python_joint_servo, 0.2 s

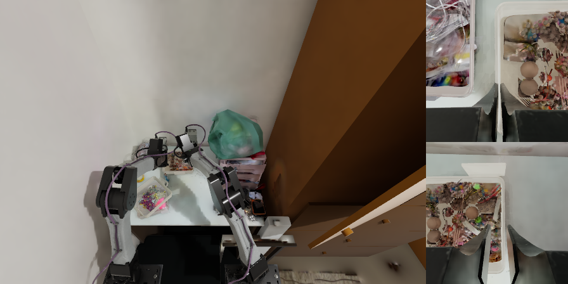R joints 32 134 111 -20 23 20, 542 44 88, 78 3 -62, 3 -100 -1, 20. L joints -4 120 80 -6 -5 -5, 520 201 38, 70 3 -72, 4 -100 0, 3. Camera -99 -61 866, 69 -1 -73, 0 -100 2
right.servo_j([0.558, 2.336, 1.942, -0.343, 0.404, 0.356])
right.gripper.move(0.020)
left.servo_j([-0.073, 2.088, 1.389, -0.102, -0.081, -0.083])
left.gripper.move(0.003)

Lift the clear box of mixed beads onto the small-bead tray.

right.servo_j([0.560, 2.347, 1.930, -0.343, 0.400, 0.349])
left.gripper.move(0.000)
